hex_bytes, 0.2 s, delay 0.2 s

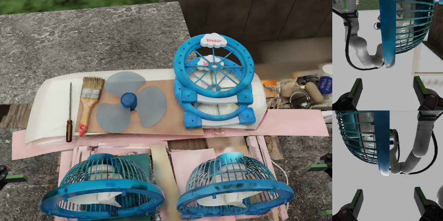R 323 627 175, -99 -15 -8, 7 3 -100, 85. L -301 617 150, 100 -6 6, -6 0 100, 86. Camera 892, 0 86 51, 100 0 0

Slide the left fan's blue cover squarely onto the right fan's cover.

8057FE8007F28088020008068048017FE80880B002
